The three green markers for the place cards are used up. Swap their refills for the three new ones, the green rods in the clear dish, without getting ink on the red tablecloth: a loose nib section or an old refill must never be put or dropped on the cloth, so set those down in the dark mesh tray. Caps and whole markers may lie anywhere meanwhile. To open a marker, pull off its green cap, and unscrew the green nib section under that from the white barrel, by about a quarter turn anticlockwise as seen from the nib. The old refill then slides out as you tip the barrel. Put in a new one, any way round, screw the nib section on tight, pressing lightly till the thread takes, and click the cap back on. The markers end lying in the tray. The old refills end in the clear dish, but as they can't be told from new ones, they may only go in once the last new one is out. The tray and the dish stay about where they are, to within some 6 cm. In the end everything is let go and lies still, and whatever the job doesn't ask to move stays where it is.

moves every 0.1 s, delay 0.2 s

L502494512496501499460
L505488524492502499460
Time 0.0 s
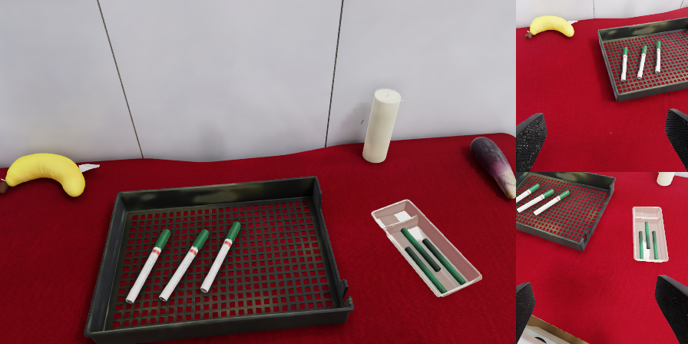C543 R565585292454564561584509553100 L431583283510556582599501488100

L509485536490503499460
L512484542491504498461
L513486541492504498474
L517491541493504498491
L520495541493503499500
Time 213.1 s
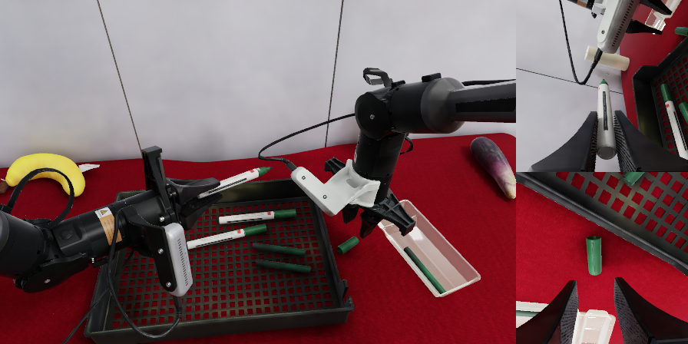C543 R541630358499600502442498581030 L489603354581517557506593465012

R455453491507497511500
R448457493506496511500
R445458496506496512500
R450464505506497512500
R458471513505499511500
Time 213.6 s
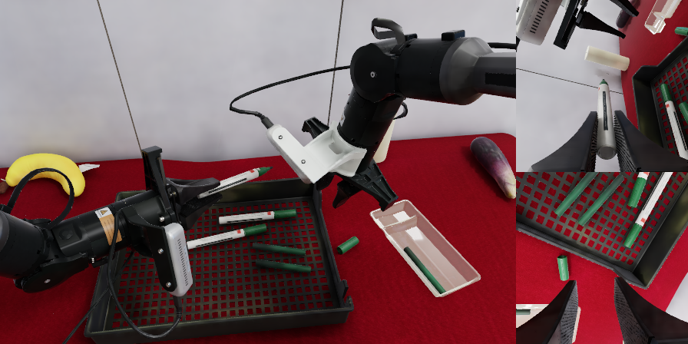C543 R526611357485598513441481578030 L489603354581517557506593465012

R466478517504501509500
R478489511501501506500
R481497508500502504500
R482502508499502504500
R482503509500502504500
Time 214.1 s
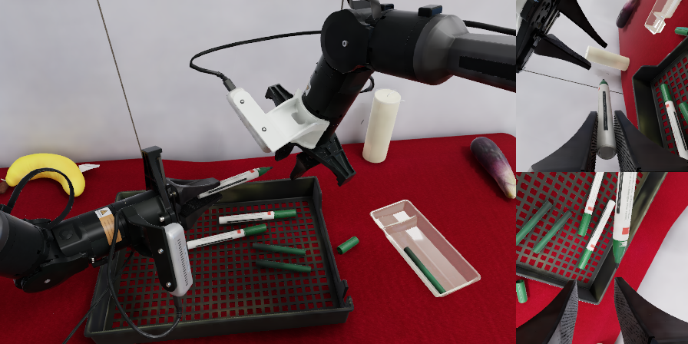C543 R512603363474595520443469576030 L489603354581517557506593465012

R483502509500502504500
R487500506500502503500
R488500504501501503500
R490501502
R489502502
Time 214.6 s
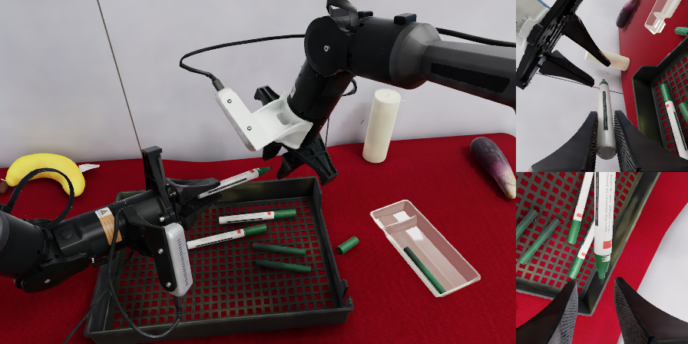C543 R508605366473594519445468577030 L489603354581517557506593465012

R490504501
R490505501
R491503501
R493502500
R494500500
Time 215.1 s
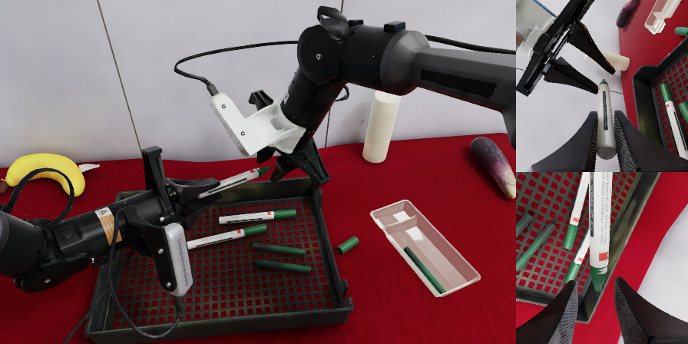C543 R506607366472594520445467577030 L489603354581517557506593465012

R495498500
R496498500
R496499500
R496498500
R496498500
R497499500
R498499500
R499498501
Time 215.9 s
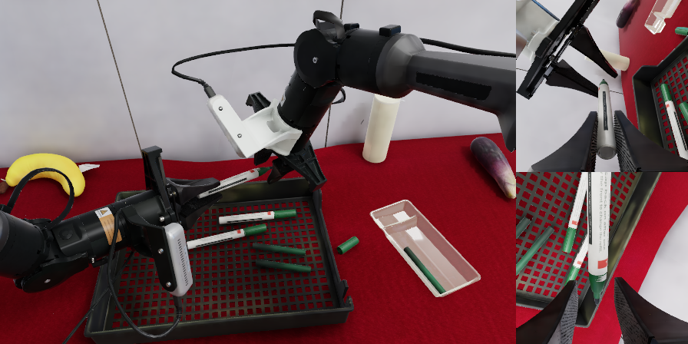C543 R504608366471594520445467577030 L489603354581517557506594465012

hold
hold
hold
hold
hold
